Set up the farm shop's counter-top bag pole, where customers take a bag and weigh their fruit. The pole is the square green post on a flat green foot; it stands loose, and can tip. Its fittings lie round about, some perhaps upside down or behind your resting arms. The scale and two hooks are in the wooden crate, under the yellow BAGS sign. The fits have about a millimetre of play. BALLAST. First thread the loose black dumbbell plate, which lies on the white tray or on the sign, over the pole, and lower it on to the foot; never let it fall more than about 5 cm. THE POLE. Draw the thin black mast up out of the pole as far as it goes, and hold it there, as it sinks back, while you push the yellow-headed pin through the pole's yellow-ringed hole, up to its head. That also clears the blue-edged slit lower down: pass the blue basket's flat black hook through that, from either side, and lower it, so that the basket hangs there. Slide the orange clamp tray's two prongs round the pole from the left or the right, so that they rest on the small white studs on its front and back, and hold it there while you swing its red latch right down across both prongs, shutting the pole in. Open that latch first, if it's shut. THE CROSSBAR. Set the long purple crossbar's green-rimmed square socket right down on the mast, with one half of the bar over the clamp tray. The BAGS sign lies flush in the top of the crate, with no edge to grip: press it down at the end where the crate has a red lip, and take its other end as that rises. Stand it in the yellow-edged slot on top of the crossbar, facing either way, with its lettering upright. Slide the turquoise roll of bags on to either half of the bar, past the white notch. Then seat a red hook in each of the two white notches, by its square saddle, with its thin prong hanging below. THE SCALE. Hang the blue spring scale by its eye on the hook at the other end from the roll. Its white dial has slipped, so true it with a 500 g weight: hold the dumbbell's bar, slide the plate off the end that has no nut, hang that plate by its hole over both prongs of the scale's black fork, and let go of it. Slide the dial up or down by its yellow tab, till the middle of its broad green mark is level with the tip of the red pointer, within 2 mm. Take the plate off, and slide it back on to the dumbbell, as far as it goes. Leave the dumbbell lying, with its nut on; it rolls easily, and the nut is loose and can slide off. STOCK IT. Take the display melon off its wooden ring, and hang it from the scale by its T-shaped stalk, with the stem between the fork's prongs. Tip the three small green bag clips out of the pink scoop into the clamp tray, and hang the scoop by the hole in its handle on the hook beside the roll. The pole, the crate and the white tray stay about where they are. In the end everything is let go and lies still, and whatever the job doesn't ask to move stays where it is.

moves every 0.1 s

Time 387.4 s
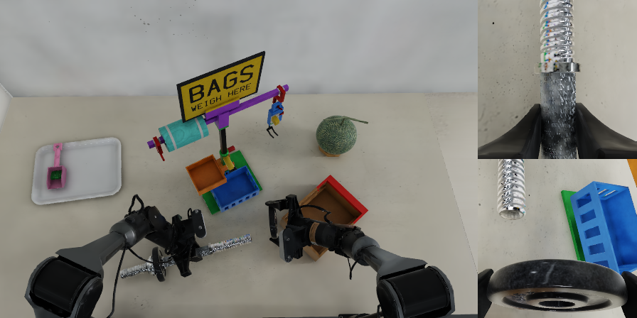C564 R522743321431563534483439578096 L473752301544589487525474407024

R489519471498474498490
R488512477498481501490
R482505481498487503490
R477499485498492505490
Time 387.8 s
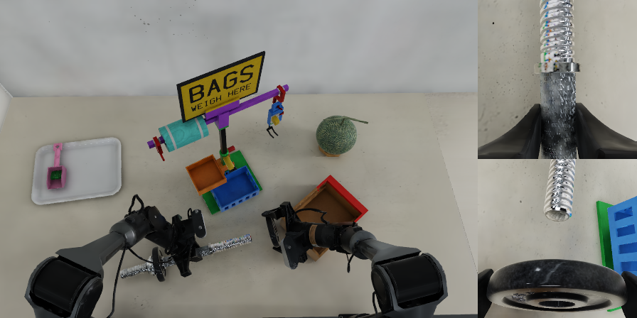C564 R521748316430567523468441574096 L473752301544589487525474407024

R474497486498494506490
R478498488498495506490
R481499490498496505490
R483499490497496504490
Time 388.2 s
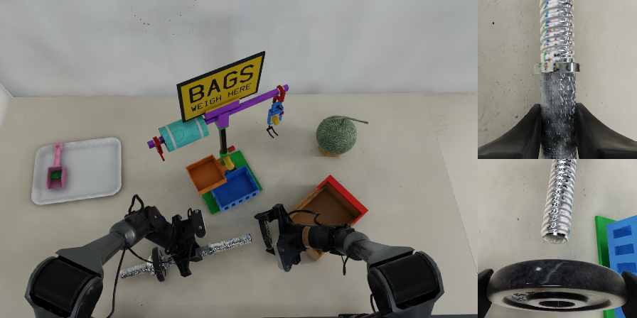C564 R517748315428566522467440573096 L473752301544589487525474407024

R483499490497497504490
R482499490498496504490
R482498490498497505490
R483498491498496505490
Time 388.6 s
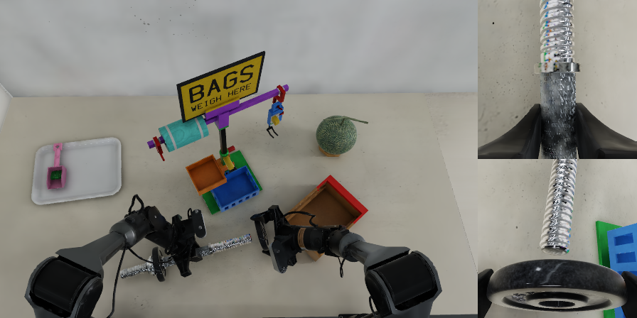C564 R514748314429566522467440573096 L473752301544589487525474407024

R486499491498496505490
R488499491498496504490
R489498492498496504490
R490498492498496504490
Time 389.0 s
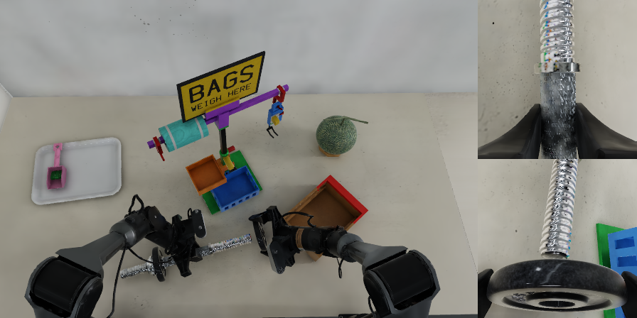C564 R513748314429566522467440573096 L473752301544589487525474407024

R490498492498496505490
R490497492498496505490
R491496493498496505490
R493496495499497504490
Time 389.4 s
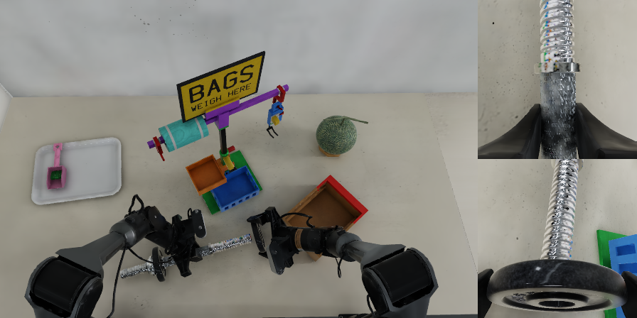C564 R512748313426565520468440573096 L473752301544589487525474407024

R496498497
R498500498
hold
hold
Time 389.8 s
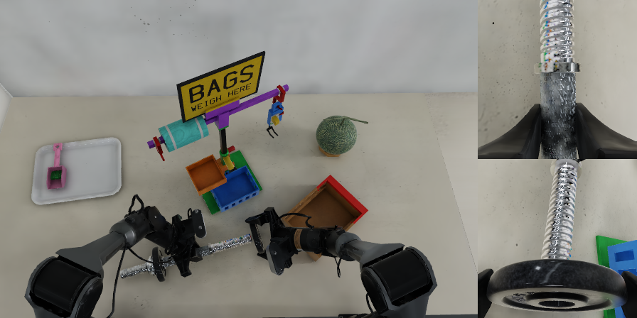C564 R511748312425564519468440573096 L473752301544589487525474407024

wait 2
R497500499
R494501499499500501490
R494501499
R494501500
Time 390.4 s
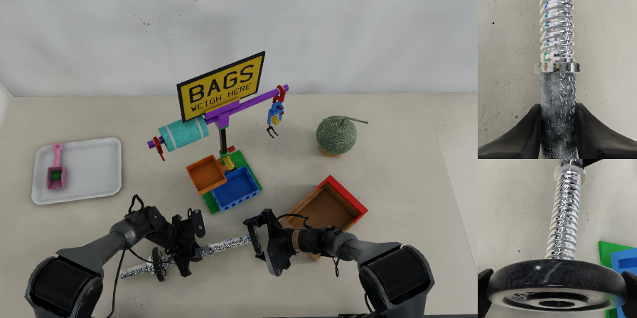C564 R509748311425564517467441573096 L473752301544589487525474407024

R493500500
R495500501
R497501501
R497503500
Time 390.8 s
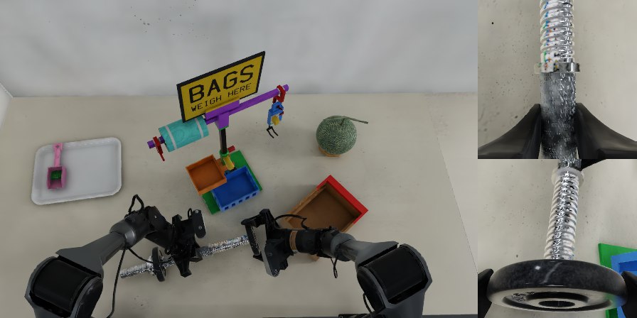C564 R508749311425564518467441574096 L473752301544589487525474407024

R498504500
R498505501
R499505501
R499505501
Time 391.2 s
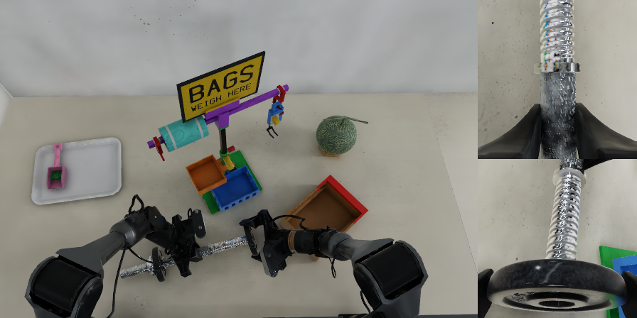C564 R507750311424563517467440573096 L473752301544589487525474407024

R500505501499501501490
R501504501499501502490
R501503501498501504490
R501502500498501504490
